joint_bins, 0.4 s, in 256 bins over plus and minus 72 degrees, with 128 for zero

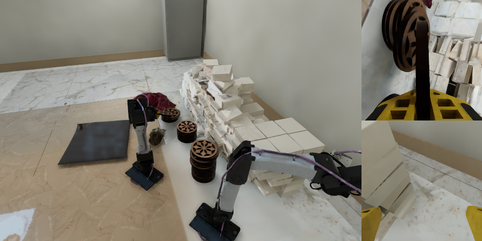R joints -65 92 94 -58 -50 -47, 271 -516 299, 84 0 -54, -2 -100 -3, 94. L joints 52 88 43 7 46 -68, 327 451 138, 90 -1 -43, 43 11 90, 9. Camera -453 -394 919, 62 51 -60, 63 -77 -1

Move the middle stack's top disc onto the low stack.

128 128 128 128 128 128 255 127 160 165 107 141 153 0
